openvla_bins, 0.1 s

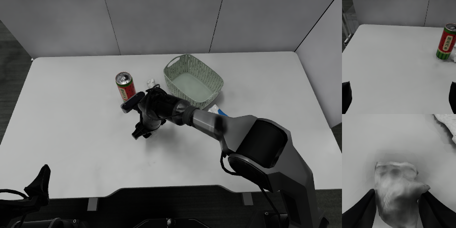R -72 47 690, -14 34 93, 71 -62 34, 43. L -313 124 411, -9 -58 81, 99 -9 4, 100. Camera 678, 0 -47 -88

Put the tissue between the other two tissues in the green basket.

134 115 123 129 131 139 99 128 128 128 128 128 128 255
